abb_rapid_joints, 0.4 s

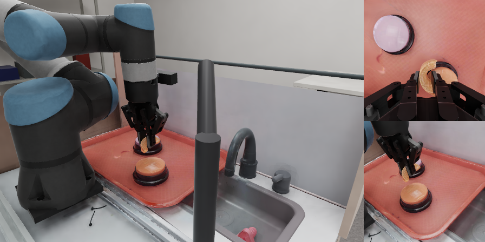R joints -241 -141 158 -107 -86 -71, 202 -53 148, 6 3 -100, 18 -98 -2, 19. Camera -123 -502 404, 66 66 -36, 71 -71 0
MoveAbsJ [-240.8,-141.0,158.1,-107.3,-86.0,-71.1], vmax, fine, tool0;
g_MoveTo 19.4;

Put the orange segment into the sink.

MoveAbsJ [-265.9,-119.3,154.2,-120.2,-78.3,-96.6], vmax, fine, tool0;
g_MoveTo 0.5;
